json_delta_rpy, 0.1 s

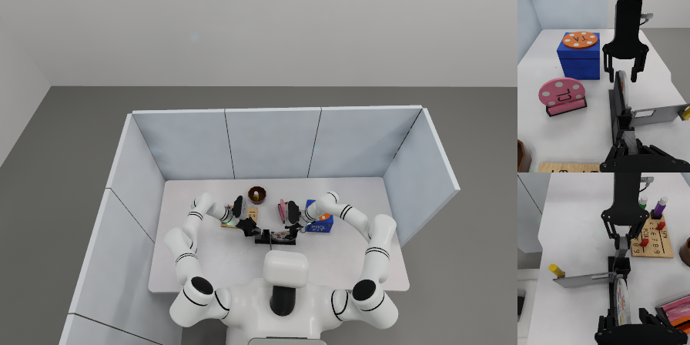R 376 -52 104, 1 41 -91, 100 -3 0, 43. L 387 86 88, -2 -66 -75, -100 3 0, 16. Camera -181 45 1381, 57 3 -82, 2 -100 -2

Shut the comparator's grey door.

{"right": {"position": {"x": -0.6, "y": 1.9, "z": 20.6}, "rotation": {"roll": 0.2, "pitch": -0.1, "yaw": 0.0}, "grip": 0.72}, "left": {"grip": 0.00}}
